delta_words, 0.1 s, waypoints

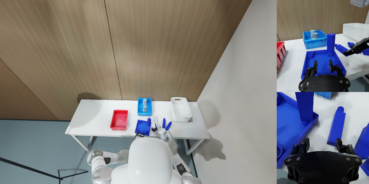R 175 1202 613, -13 71 69, 93 -15 32, 54. L 17 1181 547, 29 8 95, 96 0 -29, 34. Camera 1269, -1 72 69, 100 1 0

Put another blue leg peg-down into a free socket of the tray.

R right 8 down 11 away 15 tipnear 6 cw 15 tipleft 7 open 1 L right 0 tipaway 0 open 1
